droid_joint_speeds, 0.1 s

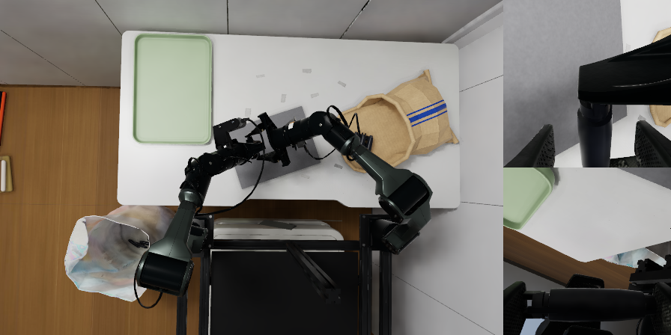R joints 41 121 -89 56 54 63, 260 124 170, -19 72 -66, -83 -48 -29, 71. L joints -13 77 -34 -58 34 13, 257 132 173, 33 -57 -75, 19 -74 65, 44. Camera 160 190 1116, 4 -6 -100, 2 -100 6

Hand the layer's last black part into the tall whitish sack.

[0.02, -0.03, 0.05, -0.02, -0.09, 0.03, 0.70, 0.00, 0.00, 0.00, 0.00, 0.00, 0.00, 0.60]
